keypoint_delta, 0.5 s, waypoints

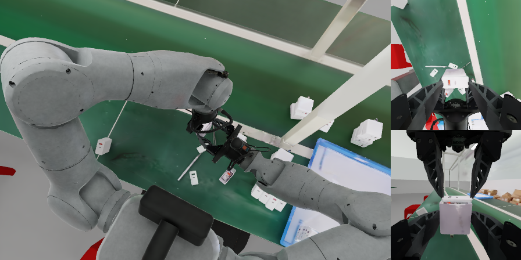R 32 819 260, -80 -1 60, 60 1 80, 55. L 29 774 266, 1 100 -1, 62 0 79, 50. Camera 1014, 0 95 30, 100 0 0

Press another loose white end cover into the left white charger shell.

R500500500524500532476500468 L502503496498499498503500505
